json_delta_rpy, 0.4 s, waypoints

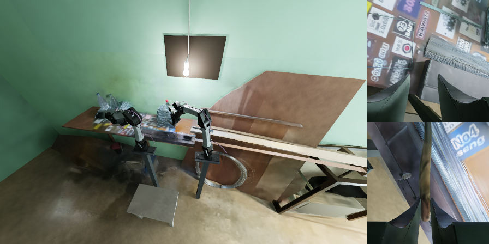R 239 61 176, 8 57 -81, 79 -53 -30, 12. L 201 546 160, 83 -3 -56, 21 -91 35, 38. Camera -632 -168 934, 77 11 -63, 14 -99 0

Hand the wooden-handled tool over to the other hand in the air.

{"right": {"position": {"x": -4.0, "y": 25.6, "z": -2.7}, "rotation": {"roll": 0.6, "pitch": 1.8, "yaw": -2.0}, "grip": 0.00}, "left": {"position": {"x": -4.4, "y": -60.2, "z": 16.0}, "rotation": {"roll": -9.2, "pitch": 2.3, "yaw": 1.2}}}
